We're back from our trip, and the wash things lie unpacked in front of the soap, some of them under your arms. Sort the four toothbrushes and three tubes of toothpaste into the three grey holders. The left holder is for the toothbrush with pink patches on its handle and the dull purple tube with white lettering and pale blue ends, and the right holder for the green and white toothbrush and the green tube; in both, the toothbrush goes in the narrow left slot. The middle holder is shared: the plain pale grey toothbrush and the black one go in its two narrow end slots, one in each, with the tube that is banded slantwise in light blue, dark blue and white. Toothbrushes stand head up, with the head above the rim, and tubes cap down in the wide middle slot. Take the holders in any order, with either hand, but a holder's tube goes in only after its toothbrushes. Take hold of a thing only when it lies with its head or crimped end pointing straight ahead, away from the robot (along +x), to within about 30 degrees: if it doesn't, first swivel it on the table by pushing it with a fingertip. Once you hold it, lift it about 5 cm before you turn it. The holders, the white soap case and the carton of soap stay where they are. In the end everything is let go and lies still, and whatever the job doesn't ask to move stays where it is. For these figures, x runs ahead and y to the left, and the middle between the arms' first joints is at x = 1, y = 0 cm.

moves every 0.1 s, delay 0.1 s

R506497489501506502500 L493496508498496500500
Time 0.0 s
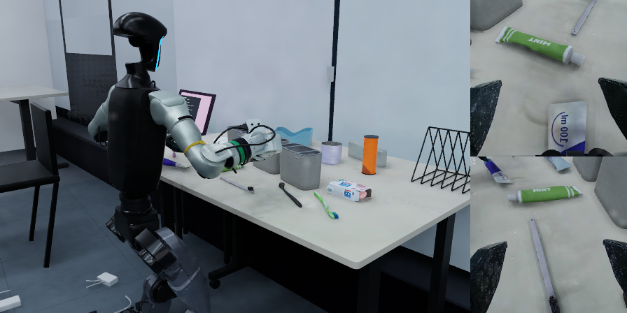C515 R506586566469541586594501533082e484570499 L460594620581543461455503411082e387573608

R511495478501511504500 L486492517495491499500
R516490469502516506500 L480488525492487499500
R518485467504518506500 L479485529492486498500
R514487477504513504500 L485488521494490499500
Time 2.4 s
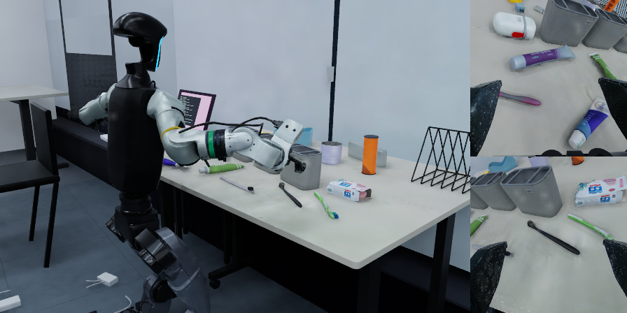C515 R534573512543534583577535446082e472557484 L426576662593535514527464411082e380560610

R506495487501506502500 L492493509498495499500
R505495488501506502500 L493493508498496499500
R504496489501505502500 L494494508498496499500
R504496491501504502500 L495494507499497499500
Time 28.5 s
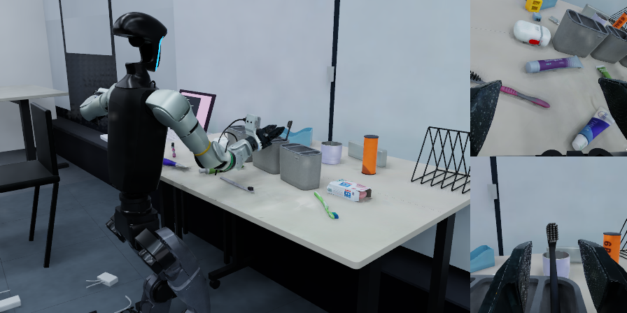C515 R536572608579463550554501416039e483579544 L422573667591534521534460415082e380557612

R492498494
R485496490
R481494489e490514479
R486494496e491509489
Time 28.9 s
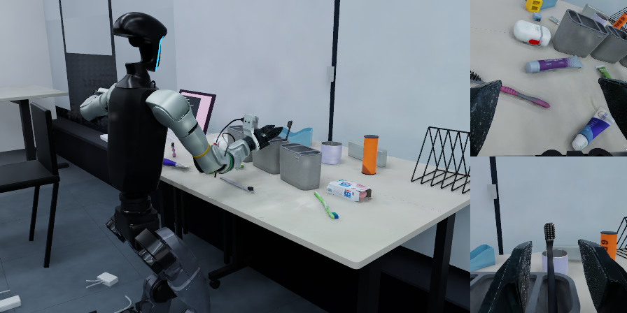C515 R533571606579464549553501415039e482581541 L422573667591534521534460415082e380557612

R491495494
R492496494
R490498493
R491498494
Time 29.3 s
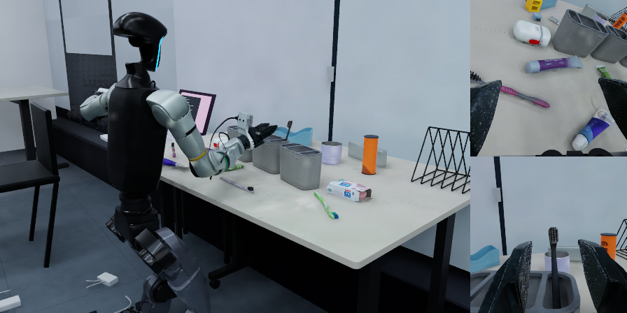C515 R529569604579464550554502416039e480584538 L422573667591534521534460415082e380557612

R492498494
R493498494
R492499494
R494500496
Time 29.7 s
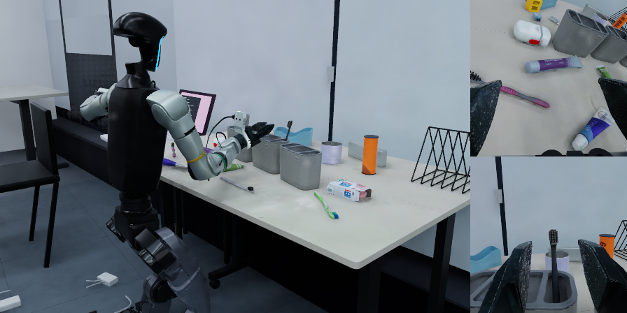C515 R526568603579463550554502416039e479585535 L422573667591534521534460415082e380557612

R496501497
R499502498
R499502498
R500502498
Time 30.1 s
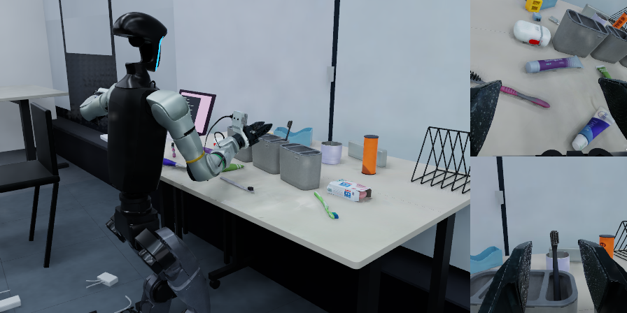C515 R526568602578463550554502416039e478585534 L422573667591534521534460415082e380557612

R500502498
R500502498
R500501498
hold
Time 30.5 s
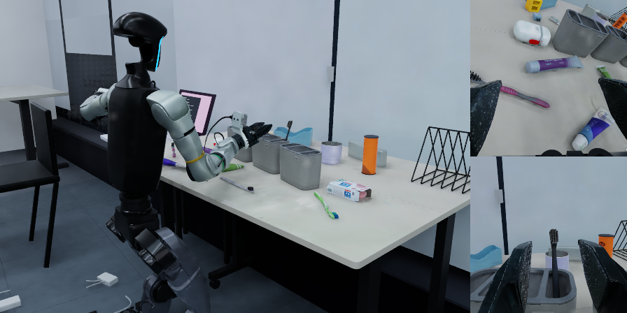C515 R525568602579464550554501416039e478585534 L422573667591534521534460415082e380557612

hold
hold
hold
R507503486498501505500
R513505473496503510500
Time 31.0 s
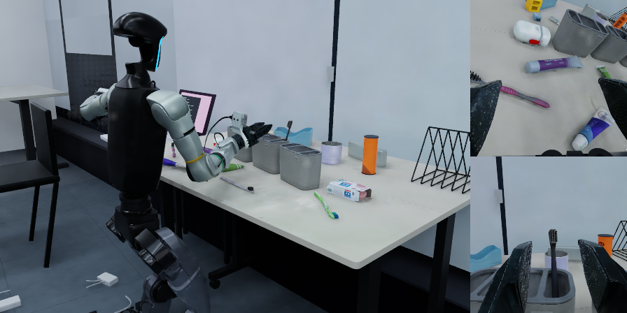C515 R526569601579464550553500415039e478585532 L422573667591534521534460415082e380557612

R513503473497502511500
R513502474498502512500
R515504470497502513500
R517505465496503515500
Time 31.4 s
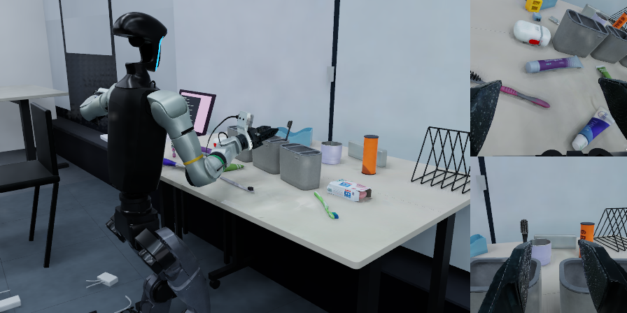C515 R531571589585478547549502413039e479585522 L422573667591534521534460415082e380557612

R517505465496503515506
R518505465496503515506
R518506464496503515500
R518506463496504516500
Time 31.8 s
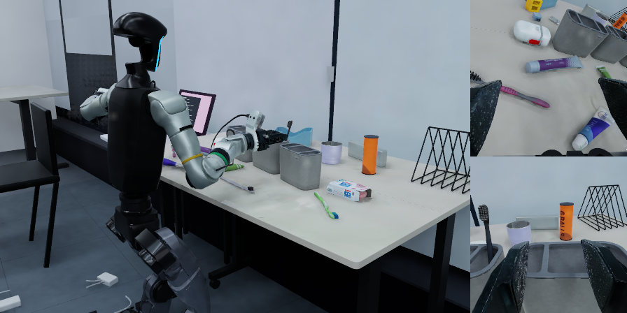C515 R538572576590496544544504410044e480582512 L422573667591534521534460415082e380557612

R518507463496504516500e501490480
R517507465497504515500e501490483
R519508465496504515500
R520509465495504516500
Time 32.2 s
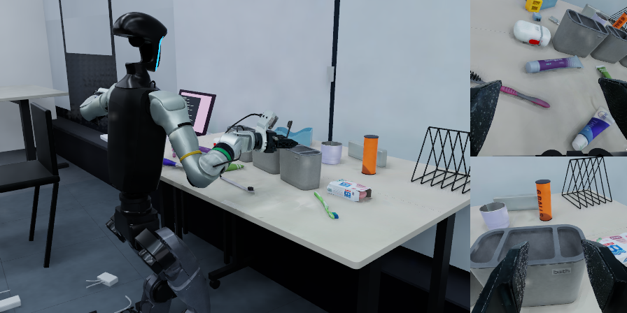C515 R544575564591514539539505408044e481578505 L422573667591534521534460415082e380557612

R517510470496504515500
R518513469496505516505
R520515466495505517505
R518512471496504514500
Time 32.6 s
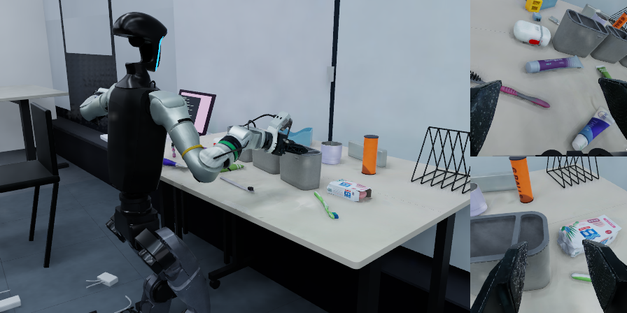C515 R550580553588534533533504406048e484572501 L422573667591534521534460415082e380557612

R518512473497504515500
R520515472496505516500
R517512477497505513500
R517514476496505515500
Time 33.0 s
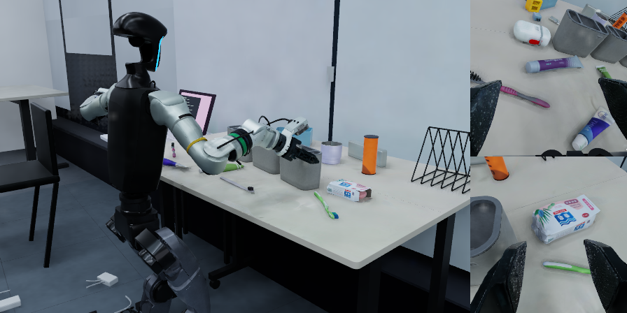C515 R556584544583550526528503404049e488566500 L422573667591534521534460415082e380557612

R519517474495505517500
R515514478496505514500
R512517479497505514500
R512514481497504512500
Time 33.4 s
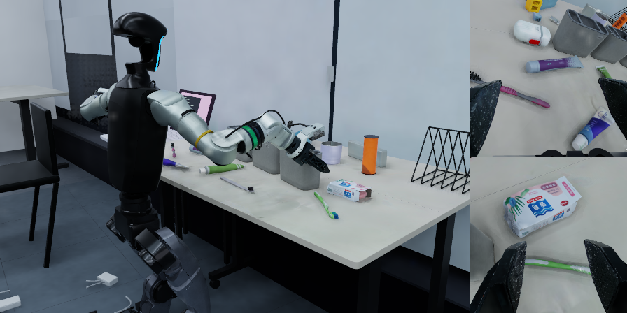C515 R561590538575564519524502403049e493562503 L422573667591534521534460415082e380557612

R513513479496504512500
R510511480496504509500
R508509482497504508500
R508507485498504506500
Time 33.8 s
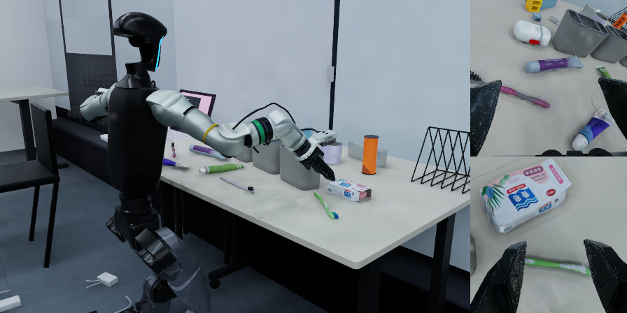C515 R565593535567572515521501402049e497558506 L422573667591534521534460415082e380557612

R507505486498504505500
R506504487498503505500
R505503489499502505500
R505504489499503504500
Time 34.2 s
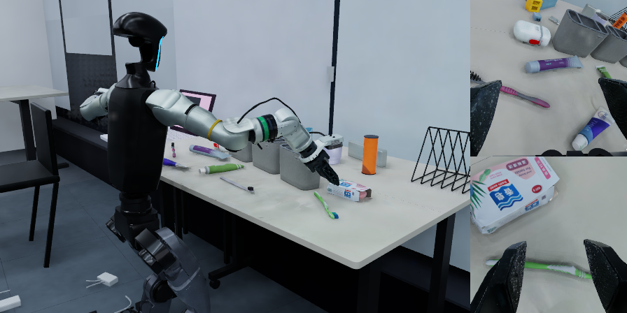C515 R567595531563577512519499402049e499555510 L422573667591534521534460415082e380557612

R505505489499503504500
R504502492499502503500
R503500494
R501500496
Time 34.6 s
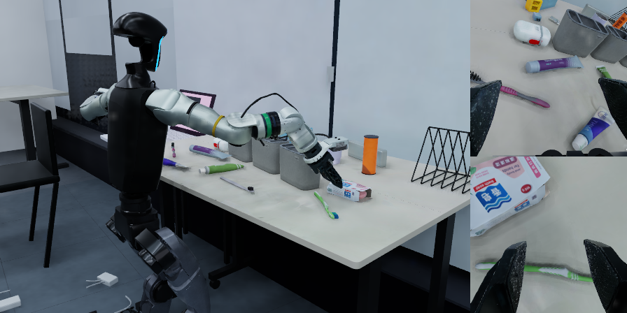C515 R568596529560579509518498402049e501553513 L422573667591534521534460415082e380557612

R501499498
R501497499
R502496499
R501497499
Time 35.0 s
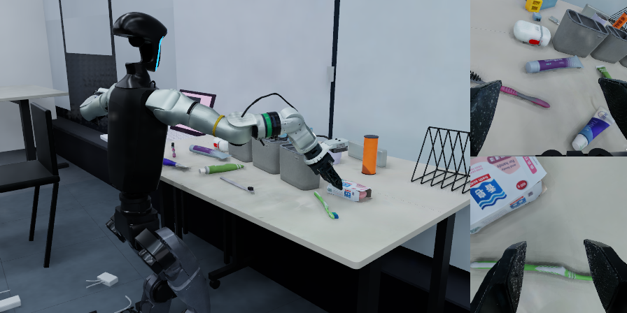C515 R568597529560580509517498402049e501553513 L422573667591534521534460415082e380557612

R501498499
hold
hold
hold
R500502500500500500484
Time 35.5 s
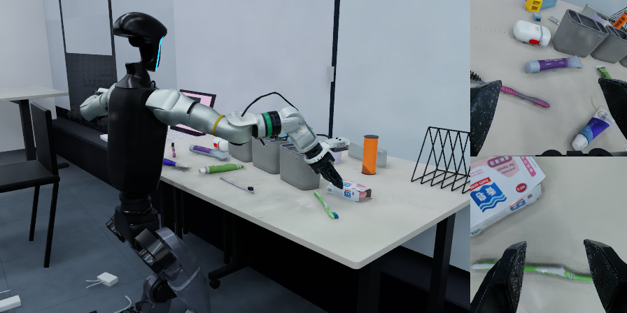C515 R569596528560580509517498401049e501553513 L422573667591534521534460415082e380557612

R500504500500500500484
R500506500500500500474
R499508501500500501481
R499511502500500501479
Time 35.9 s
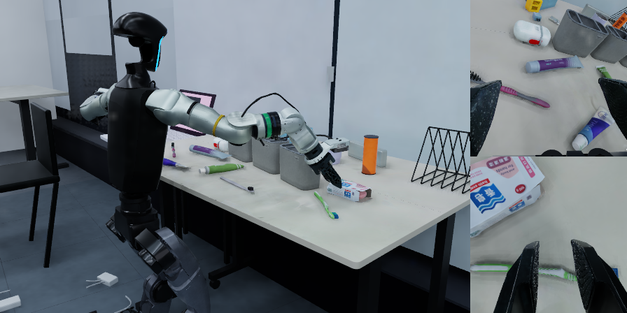C515 R569597529560579509516499401018e501553513 L422573667591534521534460415082e380557612

R499514501500500501487
R500523500499500500490
R500531499
R500531498
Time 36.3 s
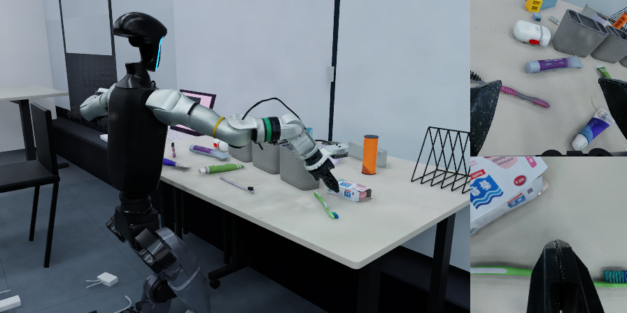C515 R569604530560580510516500401000e501556514 L422573667591534521534460415082e380557612

R500526497
R489516495
R478508495
R468501501
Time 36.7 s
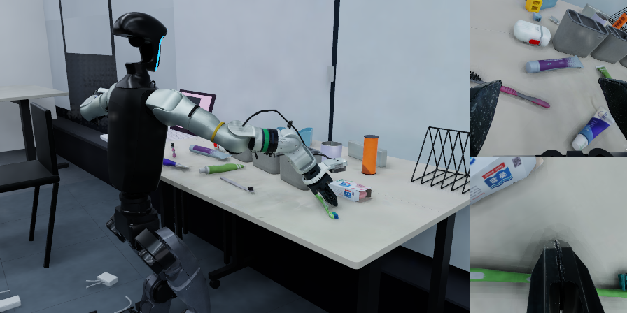C515 R567610527561579507516497401000e499560514 L422573667591534521534460415082e380557612

R463501506502498502500
R466500507503498502500
R470500506503498502500
R481501505502499502500
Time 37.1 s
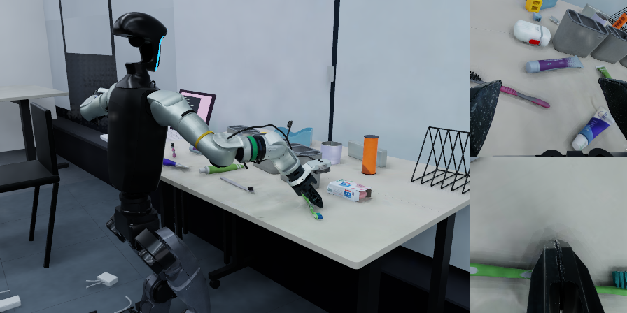C515 R557610526561579507516497401000e491564503 L422573667591534521534460415082e380557612

R490501504
R501494503
R508487502
R506478515500496504514
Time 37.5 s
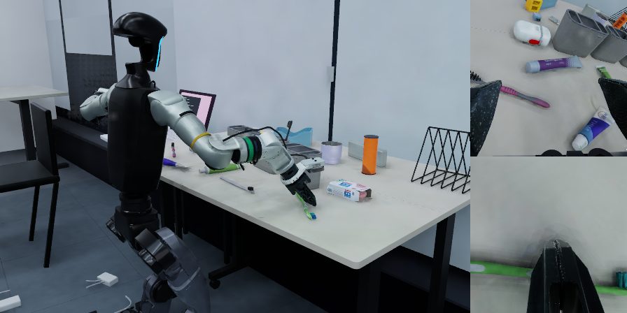C515 R555608528561579509517498402000e491563502 L422573667591534521534460415082e380557612

R501475526499492507505
R494482531498491509513
R492491524497492508511
R492497518498494507508
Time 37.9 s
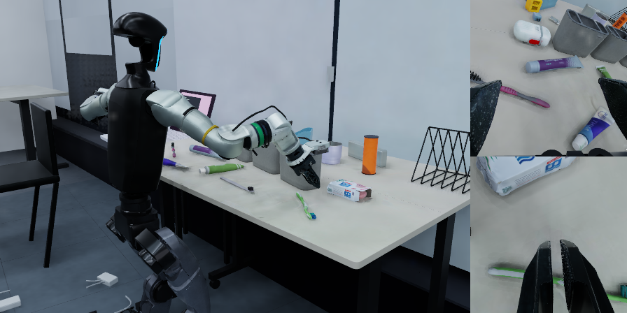C515 R556599538555582513526498404015e497559507 L422573667591534521534460415082e380557612

R494498516499495506518
R495499515499496505517
R495499513499496504510
R496500509499497503500
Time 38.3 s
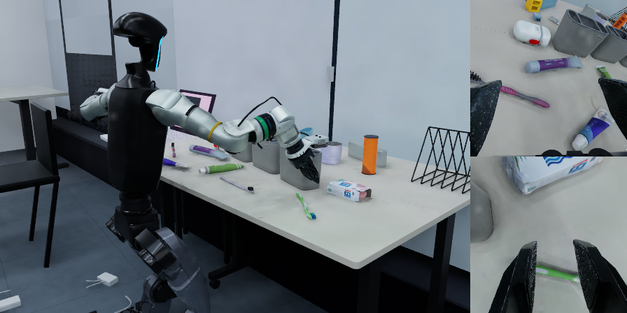C515 R555598542551585515532498405032e499557511 L422573667591534521534460415082e380557612

R497500508500497503518
R497499509500498503517
R498499509500498503509
R497499509500497502500
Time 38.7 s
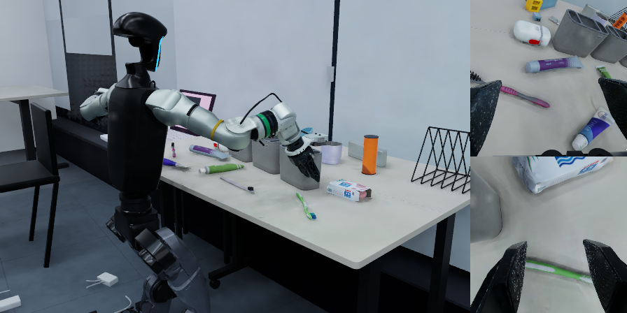C515 R555597545548586516534498406049e500556513 L422573667591534521534460415082e380557612

R498499508500497502500
R498500506
R498500505
R499501502
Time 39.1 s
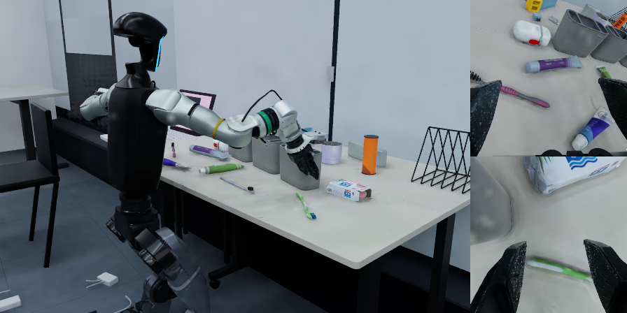C515 R554596547546587517536499407049e501555515 L422573667591534521534460415082e380557612

R499501502
R499501502
R499500503
hold
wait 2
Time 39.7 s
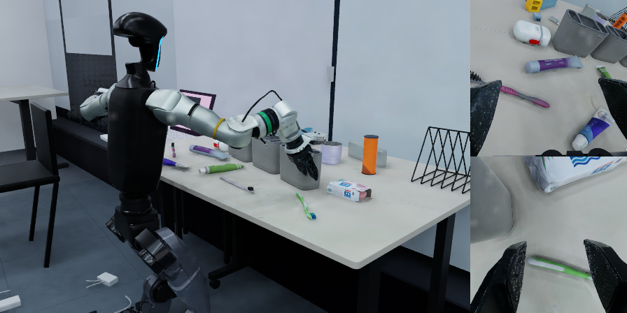C515 R554597547546587517536499407049e501556515 L422573667591534521534460415082e380557612

hold
R500501501500500500484
R499504501500500500484
R499505500500500500474
R499506499500500500481
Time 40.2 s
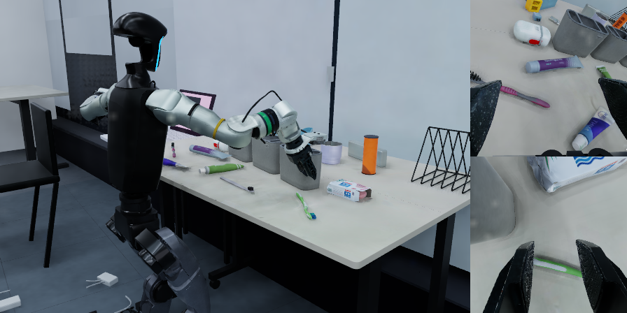C515 R554597548546587518537500407031e501556515 L422573667591534521534460415082e380557612

R499510499499500500479
R498514499499500500487
R499523499499500500491
R500530498
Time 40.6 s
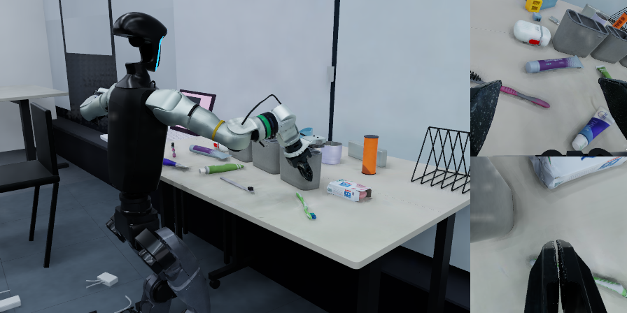C515 R553601548546587518537499407000e500558515 L422573667591534521534460415082e380557612

R501530498
R501527496
R490516495
R479508493499499500500
